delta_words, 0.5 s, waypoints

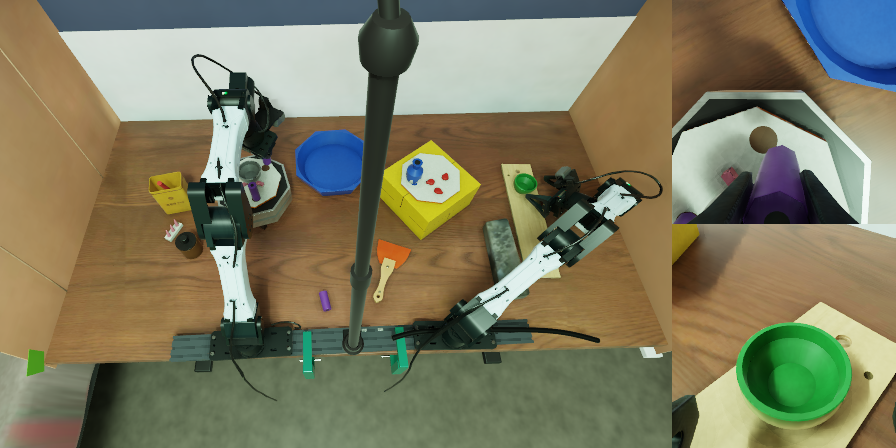R 595 937 617, -61 43 67, 74 1 67, 91. L -194 800 647, 12 96 26, 87 3 -50, 23. Camera 992, 0 88 47, 100 0 0

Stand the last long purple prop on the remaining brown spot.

R right 0 tipaway 0 open 1 L left 11 down 15 away 8 tipaway 1 cw 7 tipright 2 close 16
